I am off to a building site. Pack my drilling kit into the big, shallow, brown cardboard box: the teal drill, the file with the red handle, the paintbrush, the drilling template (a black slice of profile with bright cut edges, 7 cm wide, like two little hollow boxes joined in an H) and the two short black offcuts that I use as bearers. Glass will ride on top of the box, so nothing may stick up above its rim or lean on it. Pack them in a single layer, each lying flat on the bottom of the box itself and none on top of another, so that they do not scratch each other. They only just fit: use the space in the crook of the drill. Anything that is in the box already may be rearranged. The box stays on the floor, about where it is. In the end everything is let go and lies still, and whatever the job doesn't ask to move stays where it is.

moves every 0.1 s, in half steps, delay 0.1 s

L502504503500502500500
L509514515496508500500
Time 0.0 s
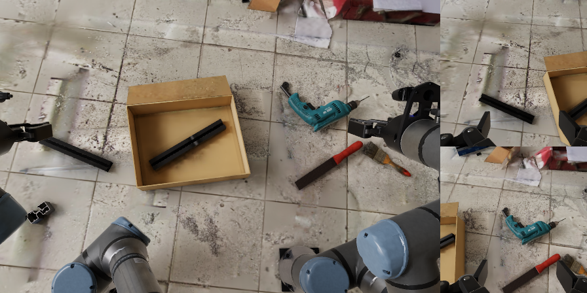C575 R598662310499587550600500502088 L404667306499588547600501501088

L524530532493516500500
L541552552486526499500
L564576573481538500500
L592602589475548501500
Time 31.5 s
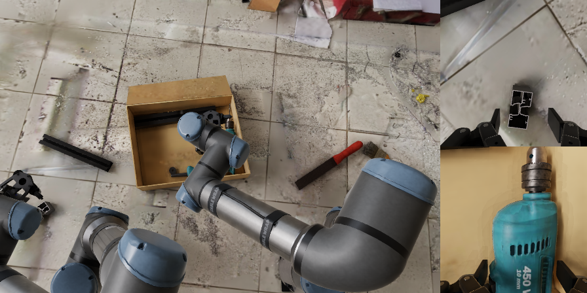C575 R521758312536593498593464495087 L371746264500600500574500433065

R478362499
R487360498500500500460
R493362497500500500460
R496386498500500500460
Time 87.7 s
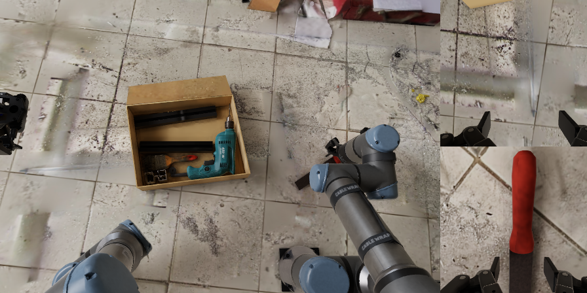C575 R619761305500600500554500416060 L379704312500600500501500400087

R499528498
R499520498
R499514498
R500510500500500500460
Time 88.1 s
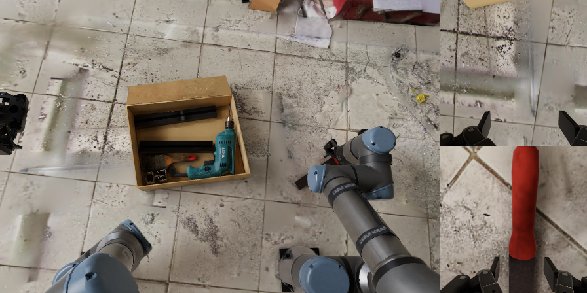C575 R619764305500600500554500416060 L379704312500600500501500400087

R500506500500500500460
R500502500500500500460
hold
R500500500500500500460
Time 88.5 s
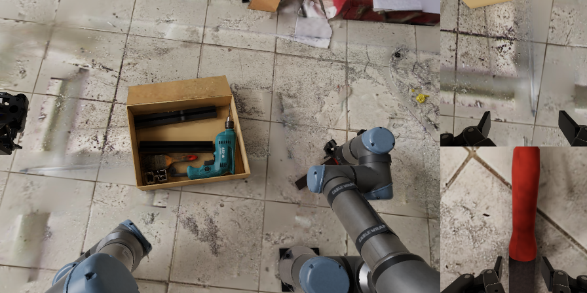C575 R619764305500600500554500416038 L379704312500600500501500400087

R500500500500500500462
R500494500500500500466
R500490500500500500466
R500466500500500500466
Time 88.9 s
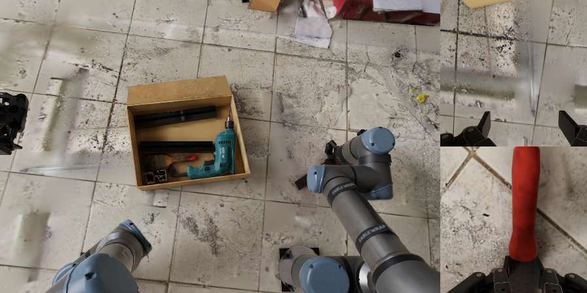C575 R619764305500600500554500416034 L379704312500600500501500400087

R500442500
R480420505501510502490
R460406511501518502490
R438398514501526502490
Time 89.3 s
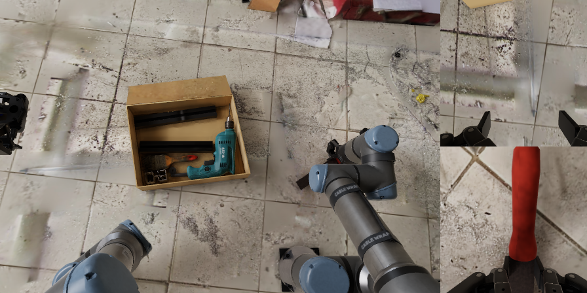C575 R617758305500600500552500415034 L379704312500600500501500400087

R426392517500532500490
R420390519500536500490
R417390518500538500490
R429406515502532499490
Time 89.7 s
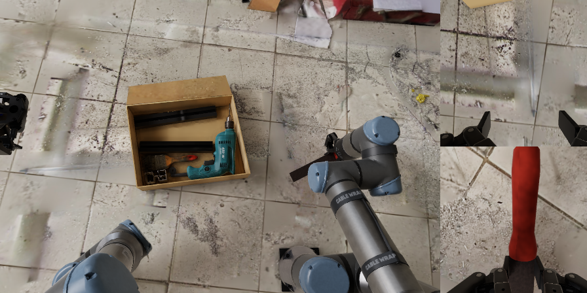C575 R609745307500600499540499408034 L379704312500600500501500400087

R442422512502526499490
R459444509502518499490
R472460508500512500490
R484474505500508500490
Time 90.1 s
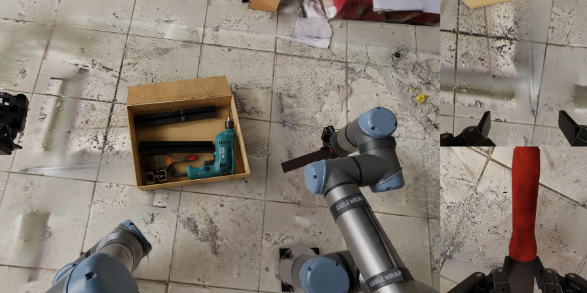C575 R602737308500600500531500405034 L379704312500600500501500400087

R490484504
R495490503
R497494502
R498494501
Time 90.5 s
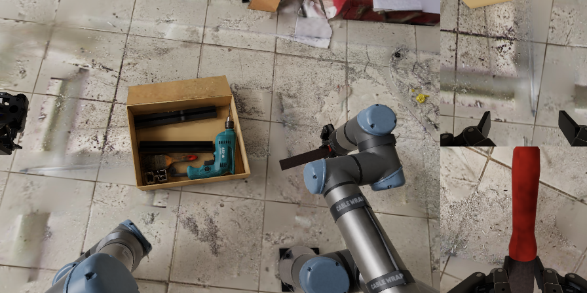C575 R601735308500600499529499404034 L379704312500600500501500400087

R498496501
R498496501
hold
hold
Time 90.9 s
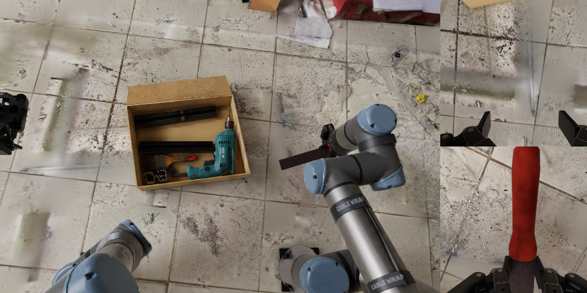C575 R601735308500600500529500404034 L379704312500600500501500400087

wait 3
R493500507
R468496529
R431490559500504500490
R379488590500506500490
R323486618500510500490
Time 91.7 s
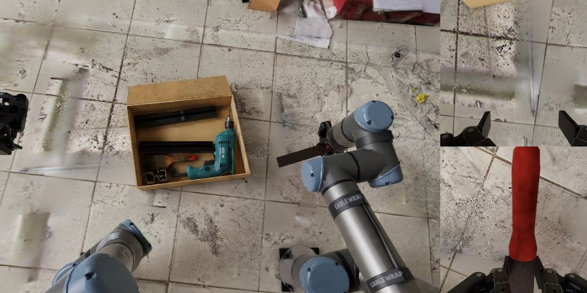C575 R596734313500600500528500404034 L379704312500600500501500400087

R268486635500512500490
R306490607500510500490
R264496605500512500490
R226504593500512500490
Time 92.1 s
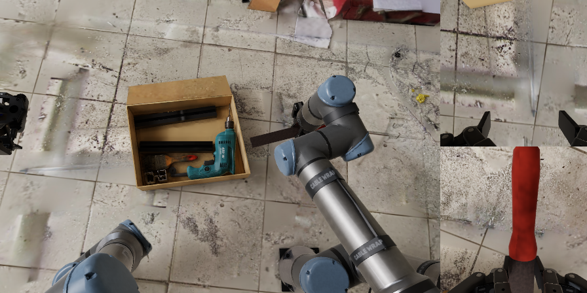C575 R572732328500600500524500403034 L379704312500600500501500400087

R273506569500510500490
R231514559500512500490
R299512536500508500490
R258520526500510500490
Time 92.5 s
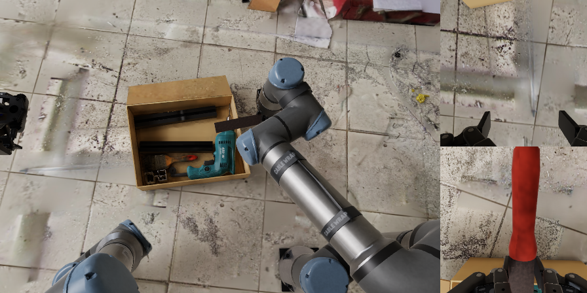C575 R541732337500600500519500402034 L379704312500600500501500400087

R228528507500512500490
R276524501500510500490
R259530486500510500490
R267532472500508500490
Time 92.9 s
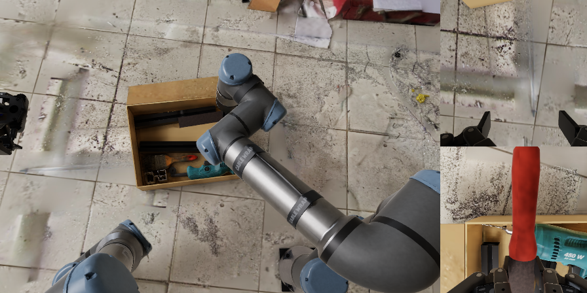C575 R513735338500600500515500401034 L379704312500600500501500400087

R282534465500508500490
R322530466500506500490
R378522474
R428516483
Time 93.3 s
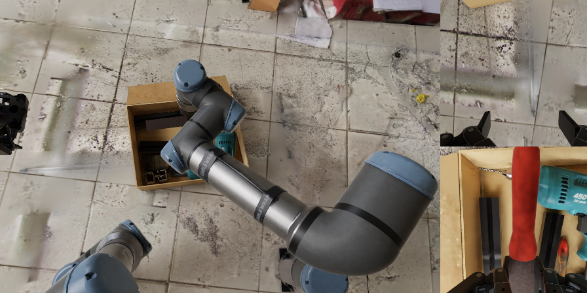C575 R488738334500600500512500401034 L379704312500600500501500400087

R463510490
R483506496
R492504498
R496504500
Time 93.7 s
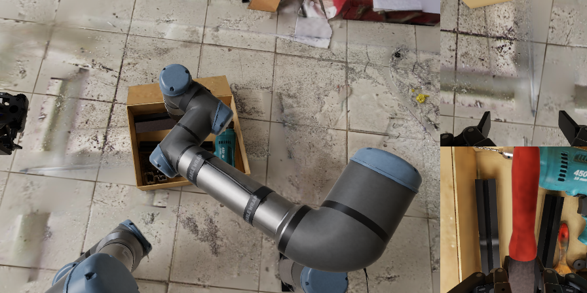C575 R484739333499600500511500401034 L379704312500600500501500400087

hold
hold
hold
hold
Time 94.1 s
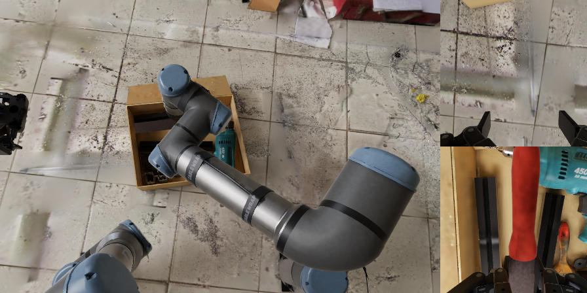C575 R483739333500600500511500401034 L379704312500600500501500400087

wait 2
R501508502
R499516503
R499528503
R501540502
R501546502
R501550502
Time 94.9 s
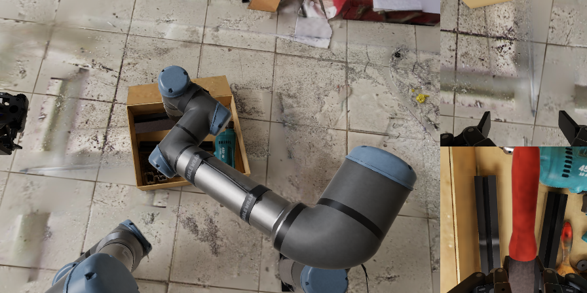C575 R483743334499600500511500401034 L379704312500600500501500400087

R502550499
R502552499
R502540499
R502540499
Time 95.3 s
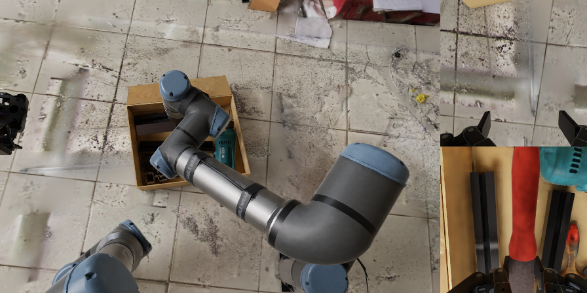C575 R483748334499600500511500401034 L379704312500600500501500400087

R502540499
R502544499
R502548499
R502550499
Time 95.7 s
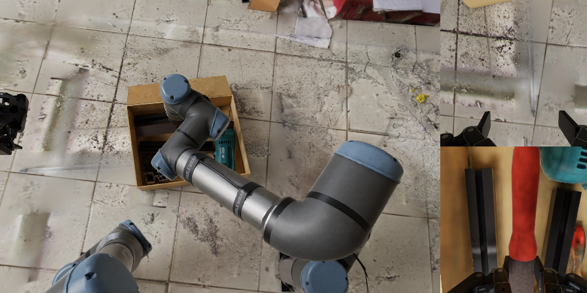C575 R483753334499600500511500401034 L379704312500600500501500400087

R502552499
R502540499
R502538499
R502534499
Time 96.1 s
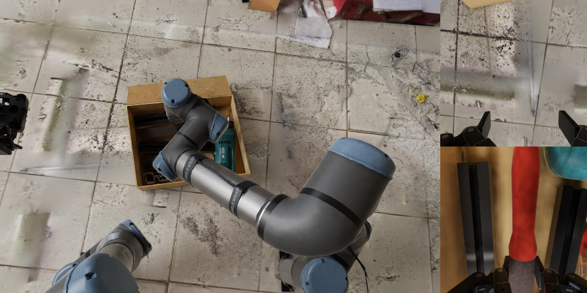C575 R483759334499600500511500401034 L379704312500600500501500400087

R502530499
R503526498
R503520498
R503516498
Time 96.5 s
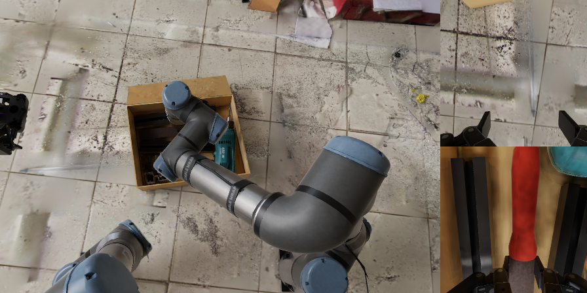C575 R483762334499600500511500401034 L379704312500600500501500400087

R502510499
R502508499
R502504499499502498514
R502504499499502498507
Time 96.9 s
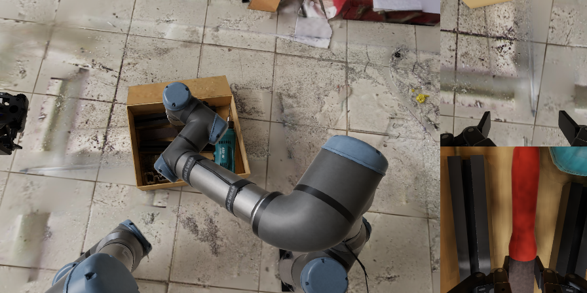C575 R483763334500600500511500401034 L379704312500600500501500400087

R502502499499502498507
R502500499500500500507
R500494500500500500507
R500490500
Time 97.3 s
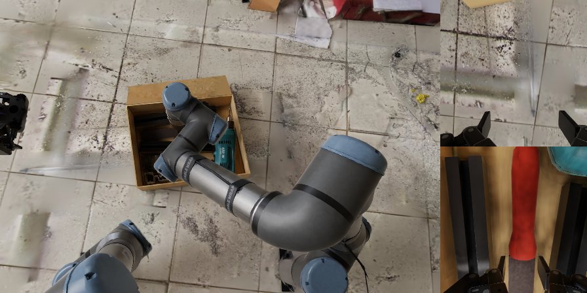C575 R483763333500600500511500401041 L379704312500600500501500400087

R500470500
R498450501
R498424501
R498406501
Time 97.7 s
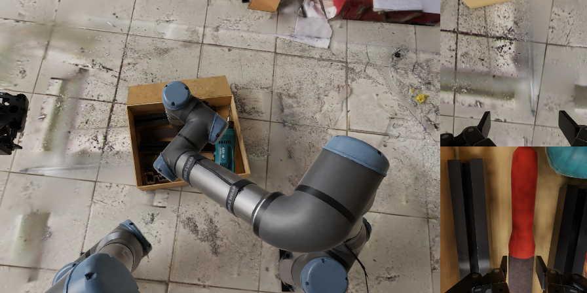C575 R483760333501600500511500401041 L379704312500600500501500400087

R498392501
R498386501
R493372488502500499512
R487358475501500497512
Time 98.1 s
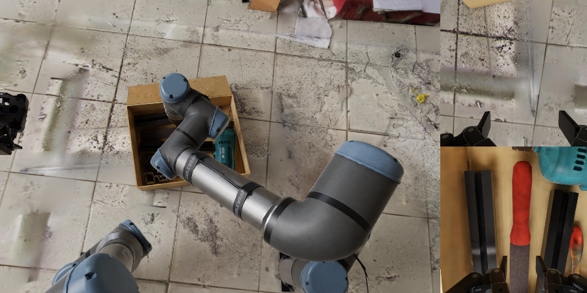C575 R483748333501600500511500401041 L379704312500600500501500400087

R480348463501500494524
R475340455500500493524
R474338450502500492530
R473336448502500492523
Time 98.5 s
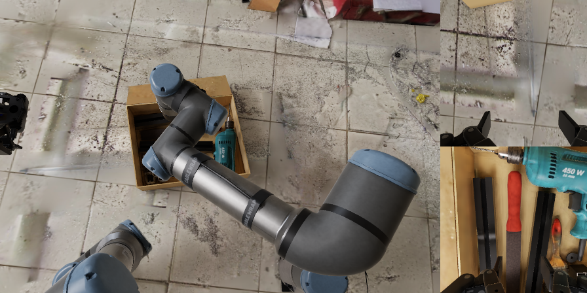C575 R481730329503600500510499401057 L379704312500600500501500400087

R472334447502500492530
R474334446502500492523
R477360455500498493519
R483388464501498494512
